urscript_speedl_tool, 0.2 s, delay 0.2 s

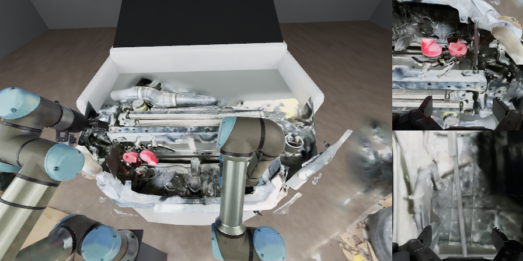R 175 1103 505, 10 99 7, 2 7 -100, 88. L -427 506 449, 1 87 49, -100 1 1, 88. Camera 1217, -2 76 65, 100 3 0

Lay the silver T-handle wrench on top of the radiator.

speedl(in_tool([-0.011, 0.008, 0.021, -0.01, -0.01, -0.07]), a=5) # right
rq_move(0) # right
speedl(in_tool([0.000, 0.000, 0.000, 0.00, 0.00, 0.00]), a=5) # left
rq_move(0) # left
